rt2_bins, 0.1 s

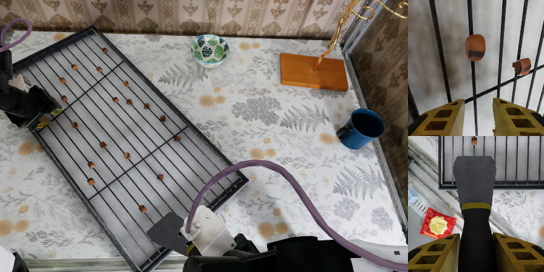R 41 -52 183, 25 33 -91, 67 -74 -9, 31. L 414 331 49, 29 -24 -93, 59 -72 37, 25. Camera -11 -5 727, 47 -8 -88, -3 -100 7

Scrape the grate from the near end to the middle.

0 126 128 128 128 129 129 255 128 128 128 128 128 128 184
